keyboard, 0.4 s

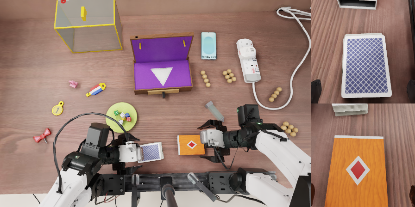R 167 736 80, -71 70 0, -2 -2 100, 96. L -69 734 43, 71 70 9, 11 2 -99, 89. Camera 785, -1 95 30, 100 1 0

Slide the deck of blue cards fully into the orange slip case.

R> a5 f14 s1 i1 q1 L> d7 f14 i1
